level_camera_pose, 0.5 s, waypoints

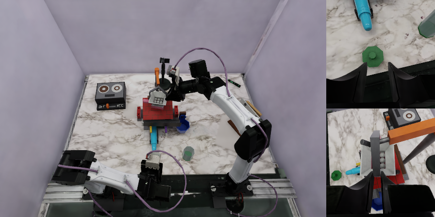R 32 676 525, -88 45 14, 18 4 98, 12. L -27 885 251, 18 51 84, 98 -5 -18, 41. Camera 954, 1 83 56, 100 -2 0
R508669381412545514518504598012 L493721313518551584598495482041

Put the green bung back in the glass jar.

R508670381412546513518506598000 L490721313516550585598499482041
